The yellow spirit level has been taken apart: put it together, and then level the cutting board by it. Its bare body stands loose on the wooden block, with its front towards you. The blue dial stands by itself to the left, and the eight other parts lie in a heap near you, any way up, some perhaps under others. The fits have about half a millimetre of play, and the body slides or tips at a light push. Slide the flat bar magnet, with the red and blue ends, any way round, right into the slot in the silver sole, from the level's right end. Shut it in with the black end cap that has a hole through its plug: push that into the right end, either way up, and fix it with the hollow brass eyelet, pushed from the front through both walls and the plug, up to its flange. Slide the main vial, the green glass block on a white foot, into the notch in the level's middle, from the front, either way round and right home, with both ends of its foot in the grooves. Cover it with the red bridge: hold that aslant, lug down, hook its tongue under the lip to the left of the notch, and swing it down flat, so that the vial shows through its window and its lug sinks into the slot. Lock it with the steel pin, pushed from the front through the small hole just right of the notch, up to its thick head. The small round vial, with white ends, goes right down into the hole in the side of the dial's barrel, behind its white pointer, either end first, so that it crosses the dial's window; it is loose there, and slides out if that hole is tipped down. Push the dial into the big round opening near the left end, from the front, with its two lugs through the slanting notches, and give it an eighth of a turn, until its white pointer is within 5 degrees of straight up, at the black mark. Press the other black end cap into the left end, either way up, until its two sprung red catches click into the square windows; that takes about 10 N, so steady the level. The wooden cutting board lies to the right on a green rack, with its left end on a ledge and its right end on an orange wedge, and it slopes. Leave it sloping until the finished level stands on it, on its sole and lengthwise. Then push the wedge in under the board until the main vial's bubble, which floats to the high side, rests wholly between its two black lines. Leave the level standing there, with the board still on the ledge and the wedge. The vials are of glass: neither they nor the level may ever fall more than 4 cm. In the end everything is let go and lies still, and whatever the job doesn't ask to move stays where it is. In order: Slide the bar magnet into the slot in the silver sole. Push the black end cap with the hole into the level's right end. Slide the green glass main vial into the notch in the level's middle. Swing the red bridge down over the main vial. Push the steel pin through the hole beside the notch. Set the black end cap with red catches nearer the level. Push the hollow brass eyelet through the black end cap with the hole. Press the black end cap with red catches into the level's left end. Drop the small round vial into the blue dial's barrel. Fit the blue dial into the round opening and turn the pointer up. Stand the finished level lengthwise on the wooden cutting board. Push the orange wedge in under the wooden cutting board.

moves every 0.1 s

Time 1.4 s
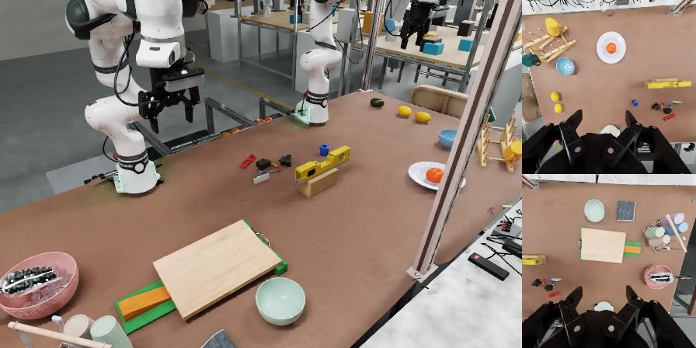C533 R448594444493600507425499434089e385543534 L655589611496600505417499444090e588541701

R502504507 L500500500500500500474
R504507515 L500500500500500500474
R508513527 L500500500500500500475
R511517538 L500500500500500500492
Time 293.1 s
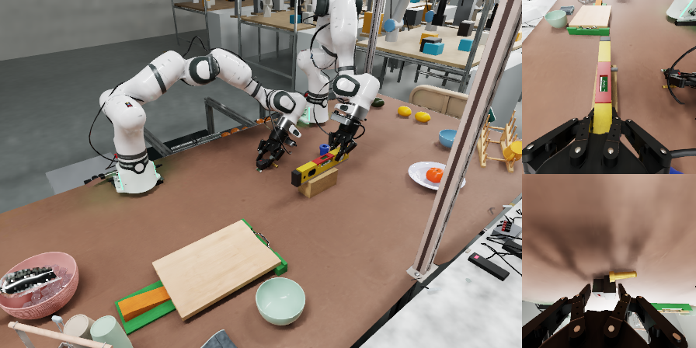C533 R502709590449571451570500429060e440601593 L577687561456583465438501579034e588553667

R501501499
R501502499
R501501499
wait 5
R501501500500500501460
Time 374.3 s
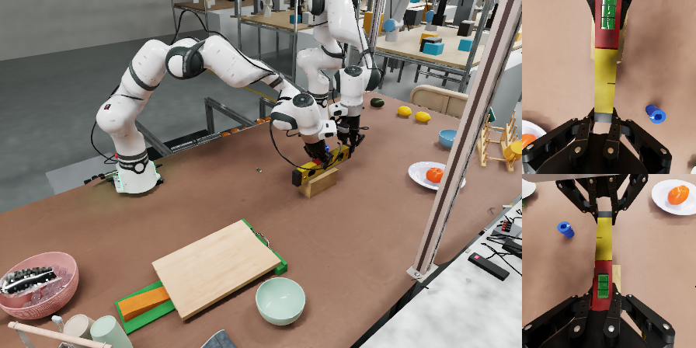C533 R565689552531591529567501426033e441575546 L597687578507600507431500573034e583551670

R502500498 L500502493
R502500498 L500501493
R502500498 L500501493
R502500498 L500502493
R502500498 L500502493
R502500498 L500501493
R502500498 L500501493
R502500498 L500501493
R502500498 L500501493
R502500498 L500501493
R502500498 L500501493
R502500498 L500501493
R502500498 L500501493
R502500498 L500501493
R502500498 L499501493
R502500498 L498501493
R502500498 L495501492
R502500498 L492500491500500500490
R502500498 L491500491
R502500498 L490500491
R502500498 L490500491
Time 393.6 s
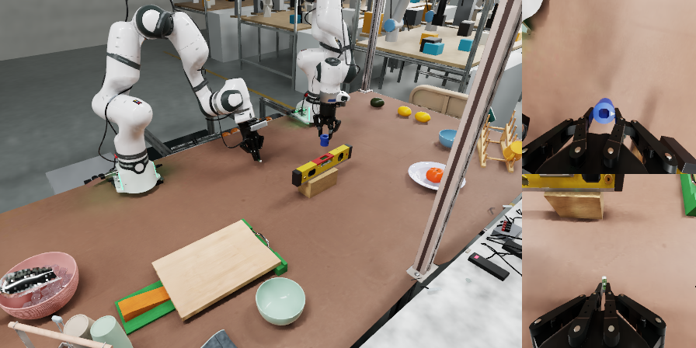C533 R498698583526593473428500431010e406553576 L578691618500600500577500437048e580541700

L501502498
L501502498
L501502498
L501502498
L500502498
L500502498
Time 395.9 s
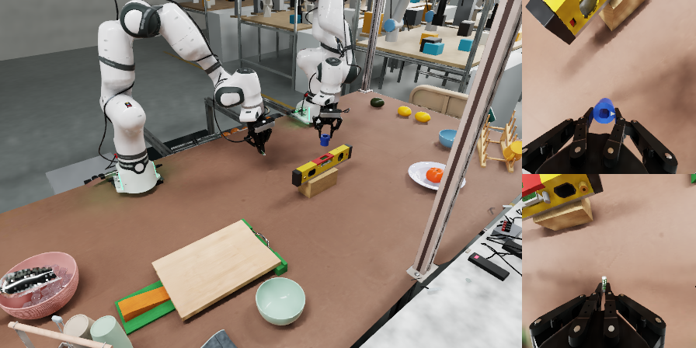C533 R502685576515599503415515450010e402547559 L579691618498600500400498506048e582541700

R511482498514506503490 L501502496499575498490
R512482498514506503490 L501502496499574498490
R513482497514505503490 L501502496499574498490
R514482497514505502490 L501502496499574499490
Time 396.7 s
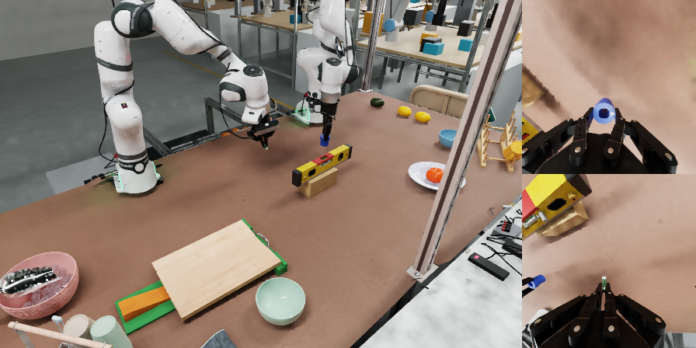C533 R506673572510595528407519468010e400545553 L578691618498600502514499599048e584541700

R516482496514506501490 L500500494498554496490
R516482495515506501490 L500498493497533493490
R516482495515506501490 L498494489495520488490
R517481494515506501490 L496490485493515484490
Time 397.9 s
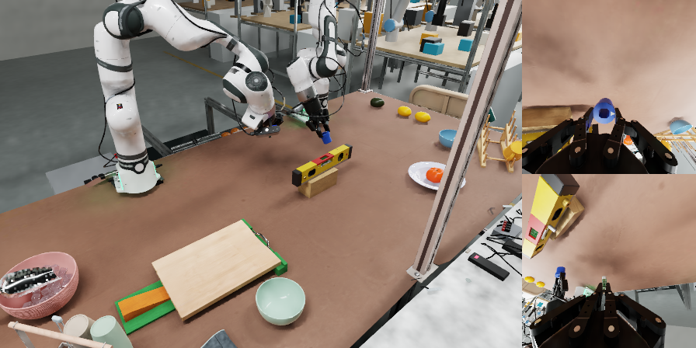C533 R511655567512578562402518496010e400545548 L576682608545587479570480569048e578541700

R524488492513507501490 L490483478497514477490
R526490491513507501490 L486487477498514477490
R527491491513508501490 L483490476499514476490
R528492490513508501490 L482492475500514476490
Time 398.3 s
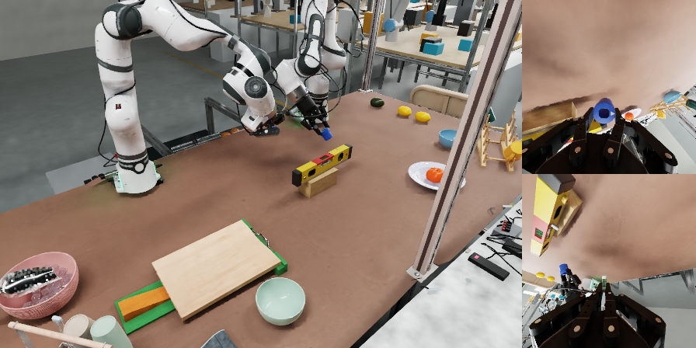C533 R512649565514569571401515505010e401546546 L574676604561574471573463558048e575542697

R527492490513508501490 L481493474500514477490
R527492490513508502490 L481493474500514477490
R527491489513509502490 L481493473501515477490
R528491489513509502490 L480493473502516477490
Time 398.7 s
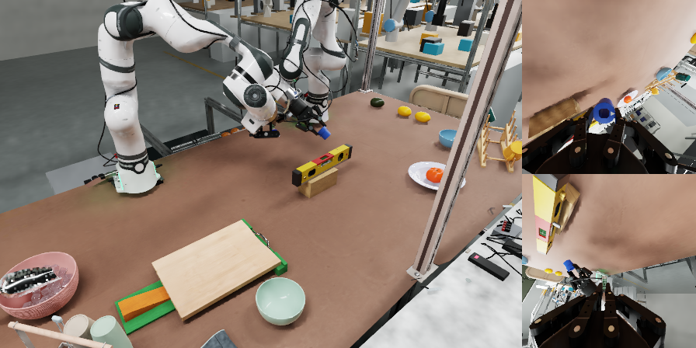C533 R514644563517560578401512512010e403546545 L570673600572559464569445547048e570544689

R528490489513510502490 L478493473504517477490
R528490489513510503490 L477492472505517477490
R528490489513510503490 L476492472506517477490
R528491488513510503490 L475491472506517477490
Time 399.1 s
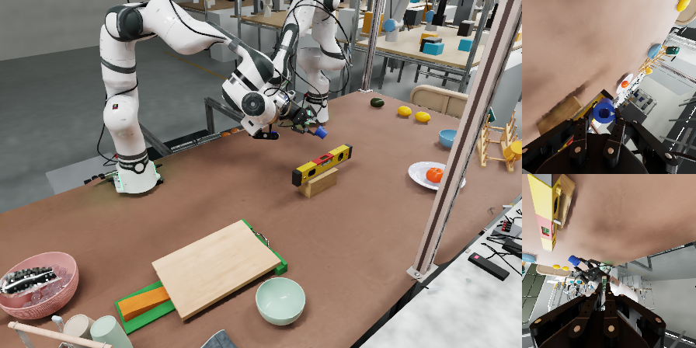C533 R517638561521550584402506521010e405547544 L565670595578544456560427533048e566547681

R534492492514510503490 L474492472506517477490
R540492496514510503490 L474492472506518477490
R548501506511508502490 L473493473505517478490
R555509515507506501490 L472493474505516479490
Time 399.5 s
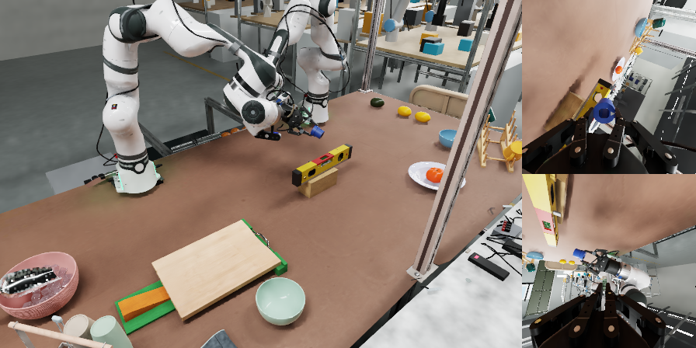C533 R523633561526539588404501528010e409549544 L560668589580531448546413518048e561551675

R551514516503504501490 L475495478503513483490
R552519521502503501490e540523506 L474495478503513484490
R553521522501503500490e539524506 L472495478502514483490
R551520519501504500490 L474495479502513484490
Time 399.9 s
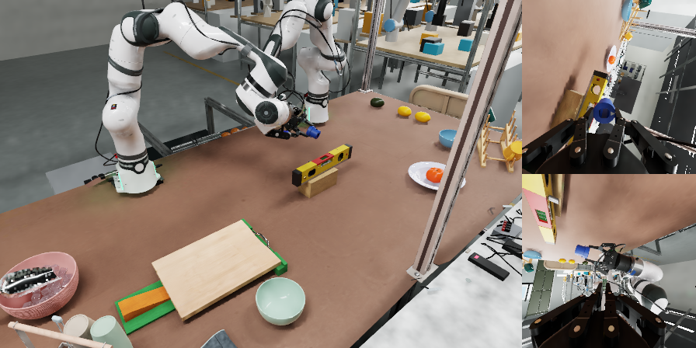C533 R531635568525538589404499528010e415552546 L556666586578522442534406510048e558554671

R547525514500504499490 L470496479502514483490
R542528509501504499490 L469496478502514483490
R537527504501505499490 L471497479501513485490
R531528500501505499490 L473497481501511486490
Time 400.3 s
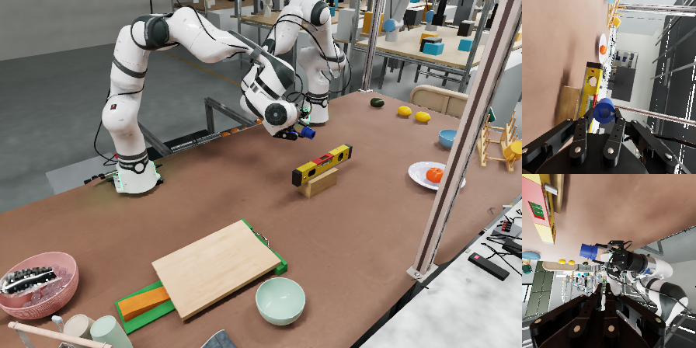C533 R538639573525538589404498528010e421556548 L549665582574512434518402503048e554558668

R527527498501505499490 L476498482501510488490
R524524496501504498490 L478497483500510489490
R523523496501504498490 L480497484500509491490
R522522496501504497490 L481497485499509491490
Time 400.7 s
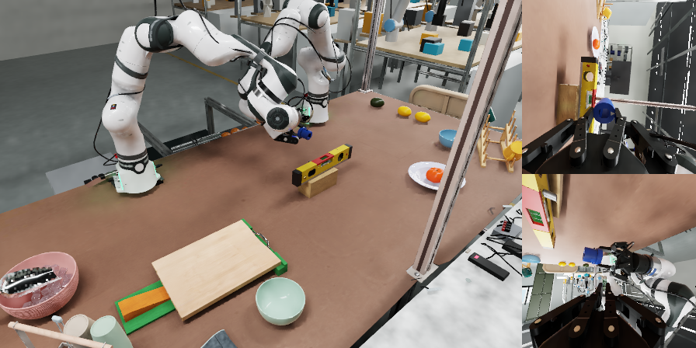C533 R539643574525538589404497528010e423558548 L546664579571507430508400499048e552560666

R522522496501504497490 L481497486499508492490
R521522496501504497490 L481497486499508492490
R521521496500504496490 L482498487499508493490
R521518496500504496490 L484498488498507495490
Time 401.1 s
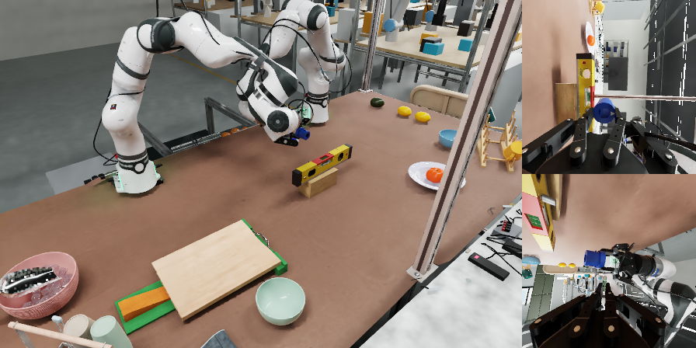C533 R539645574525538589404496528010e424558548 L544664578569504428502400497048e551561665

R521516496500504496490 L487499490498506496490
R521514496501504496490 L488499491497505497490
R520514496501504496490 L488499491497505498490
R520514496501503496490 L488499491497505498490
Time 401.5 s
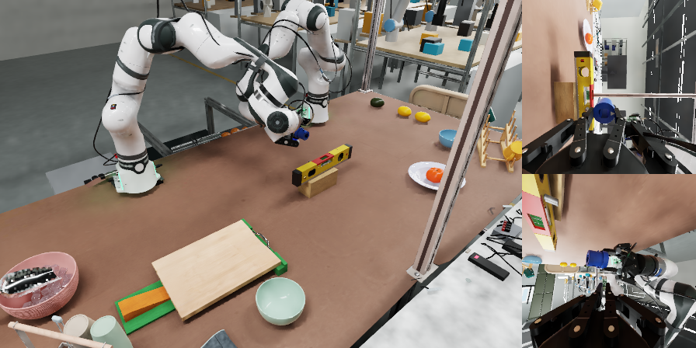C533 R540646573526538589404497529010e425559548 L543664577568503427500400497048e550561665

R517514497500502498490 L490500494498504499490
R512511498 L494500497
R508506499 L497500498
R503500500
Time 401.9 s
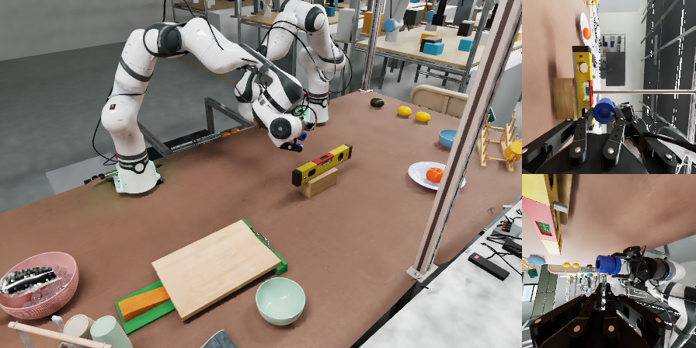C533 R544650572528538588405499531010e429562548 L540664575565500424498400498048e549562665

R500496500
R498495500
R497496500
R496497500
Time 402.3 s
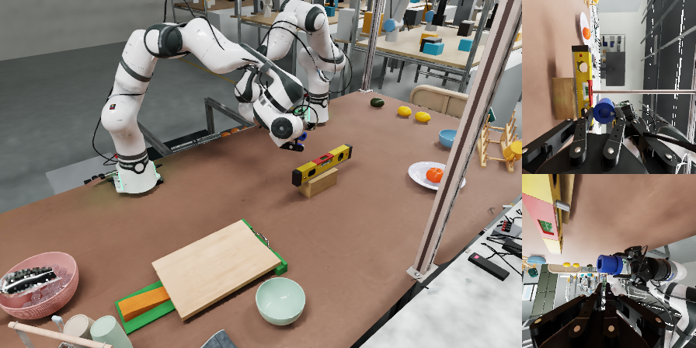C533 R545650572528538588405499531010e429562548 L540663575565500424499400498048e549562665

R496497500
R496497500
R496497500
R496498500
R496499500
R496500500
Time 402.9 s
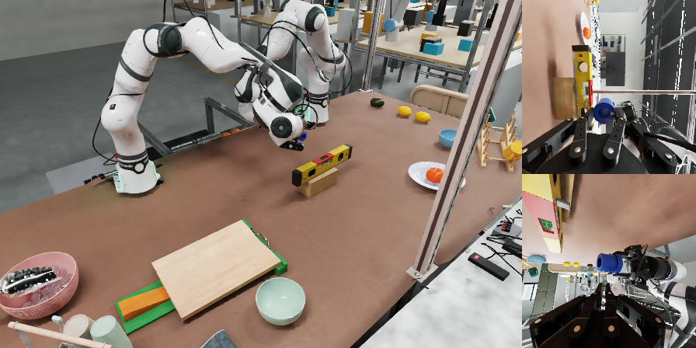C533 R545649572528537588405500531010e429562548 L540663575565500424499400499048e549562665

R496500500
R497501500
R499501500
hold
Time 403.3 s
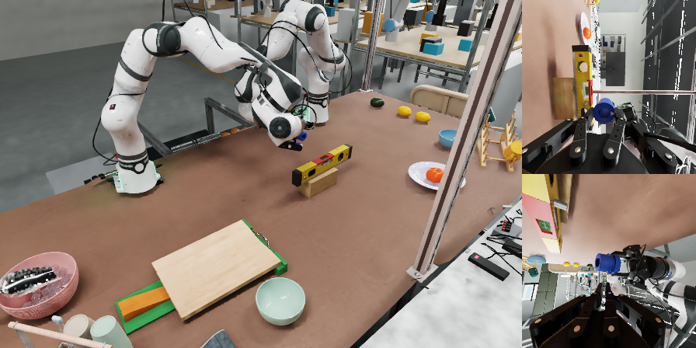C533 R544649572529537588405499531010e428561548 L540663575565500424499400499048e549562665

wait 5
R500502499500500500490
R500504498501499499490
R500505497502499499490
R500506496502498499490
R500507496503498499490
R500507497503498499490
R501506498503498499490
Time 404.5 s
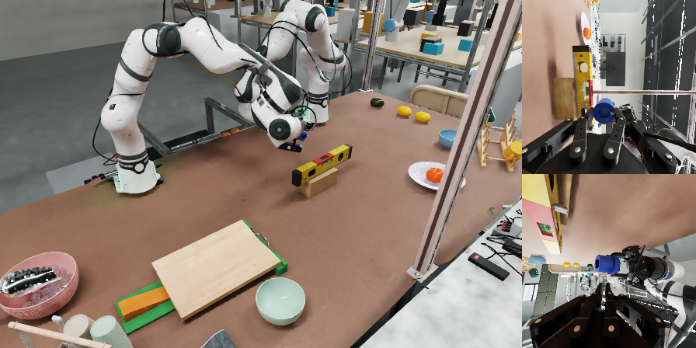C533 R543650571528537589405498531010e428562547 L540664575565500424499400499048e549562665

R502505499502498498490
R502504500502498498490
R503503500502498498490
R503503500502498498490
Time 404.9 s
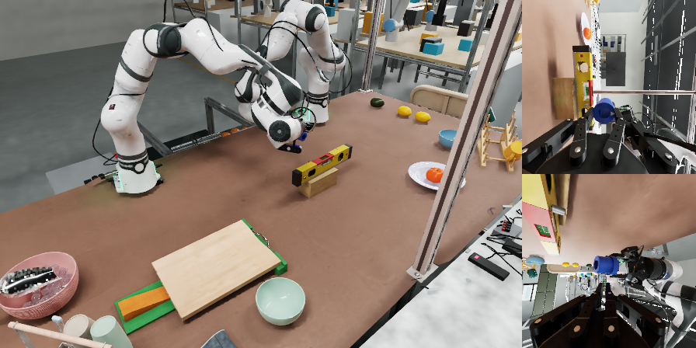C533 R543651571527536589405498530010e429562547 L540664575565501424499400499048e549562665

R505502499
R505501500
R505499501
R503498502
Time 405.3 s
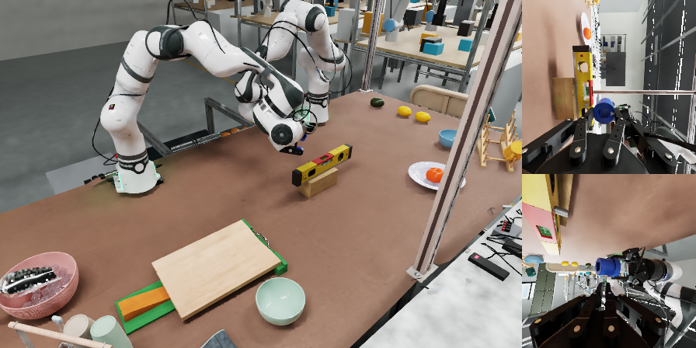C533 R544652571527535590404499529010e431564547 L540664575565501424499400499048e549562665

R501498501
R500498500
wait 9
R498499501
R498499501
R498499502
R497499502
R497500502
R497501502
R497502503
R497502503
R497503503
R497503503
R498504503
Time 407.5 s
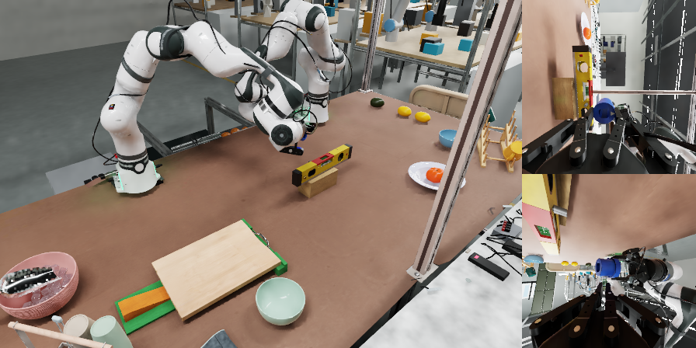C533 R544652571527534590404498529010e431564547 L540663575565501424499400499048e549562665

R498505503
R499505502
R499506502
R499505502
R499505502
R499505502
R499505502
R500505502
R500505502
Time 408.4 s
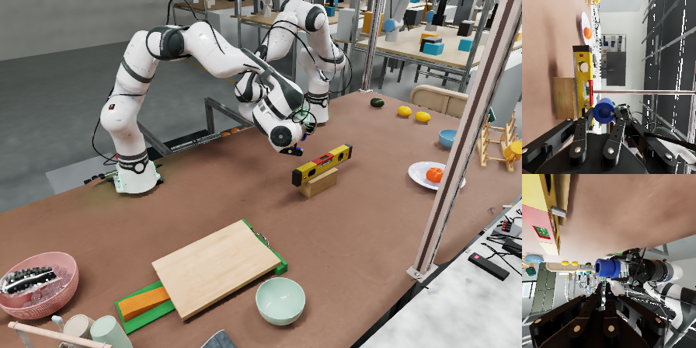C533 R544652572527534590404499529010e431564547 L540664575565501424500400498048e549562665

R500504502
R500504501
R500504501
R500504501
R499503501
R499503501
R499503501
R499503501
R499503501
R499503501
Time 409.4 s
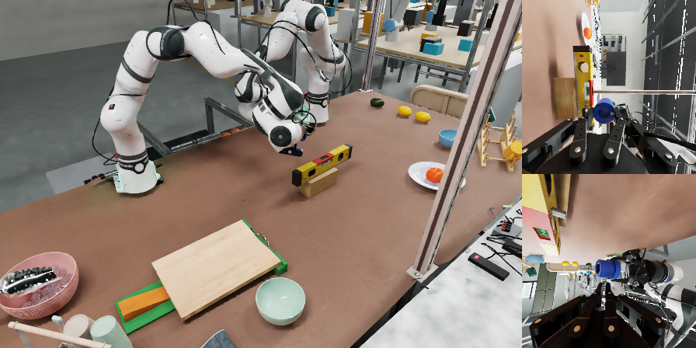C533 R544653572528534590405499530010e431564547 L540664576565501424500400498048e549562665

R499502501
R499497501
R500494501
R500493501
R500493501
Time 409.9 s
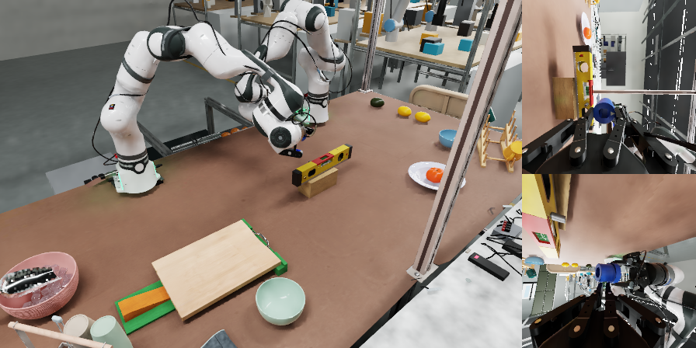C533 R544655572528535590405499530010e431565547 L540664576565501424499400498048e549562665

R500494501
R499494501
R499495501
R499495500
R498496500
R498496500
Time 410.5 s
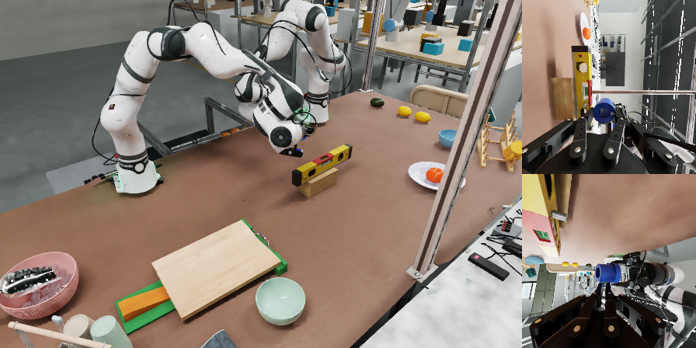C533 R544654572527535590404499530010e431565547 L540663575565500424499400499048e549562665

R499497501 L500502500
R499497501 L500503500
R499497501 L500503500
R499498501500501500514 L500503500
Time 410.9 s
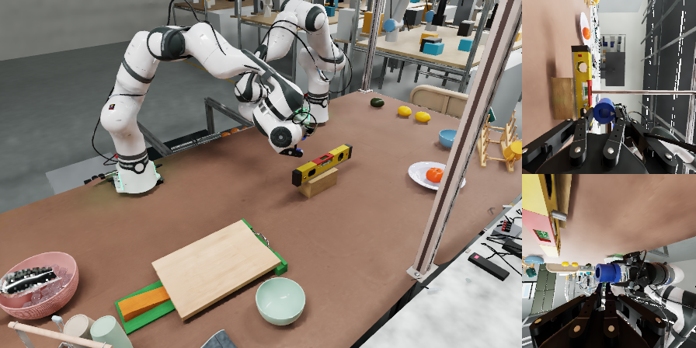C533 R544654572527535590404499529010e431564547 L540663575565500424499400499048e549562665

R499499500500500500513 L500503500
R499499500500500500513 L500503500
R501502497499501500505 L500503501
R503503491498503501500 L498503501
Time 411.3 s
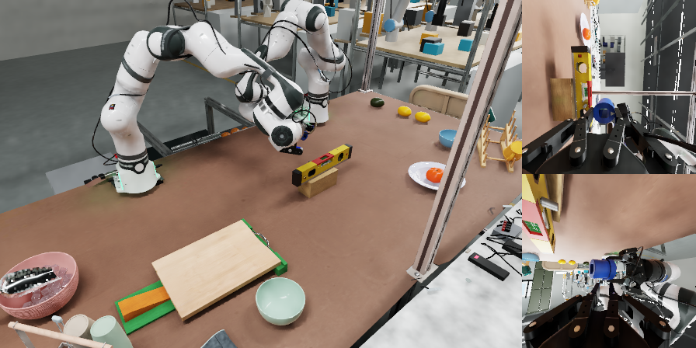C533 R543652574525533591404499527023e431564547 L541663575566500425499400499048e549562665

R504501487498503501500 L497503502
R503493484498503501500 L497502502
R502485480498503501500 L497501502
R500480478497502500500 L498501502
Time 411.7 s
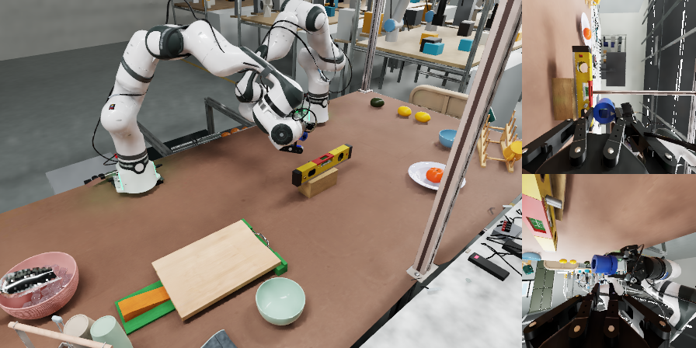C533 R543650573526532591404499528023e430564547 L541663575565501424500400499048e549562665

R498477477497501500500 L498500502
R498484478495497497500 L498500502
R499491479493494494500 L498500502
R503503480490490490500
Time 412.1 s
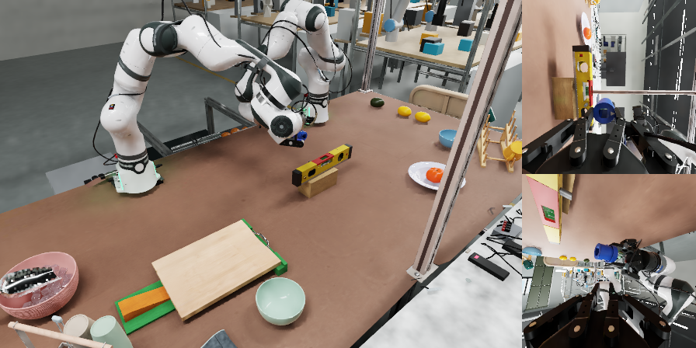C533 R542642570525533591403502526023e427561546 L540663575565501424500400499048e549562665

R507511481488486486500
R510518482487483483500
R513523482486482482500
R515527481486481482500
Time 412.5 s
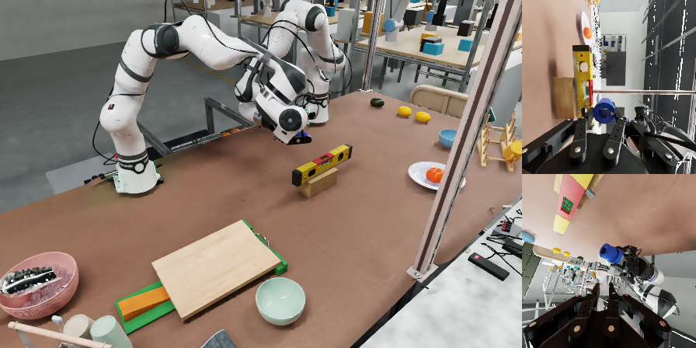C533 R541641568516539590403521509023e429563545 L540663575565501424500400499048e549562665

R516529481485481482500
R516528481485481482500
R516527481485481481500
R515526481486481481500
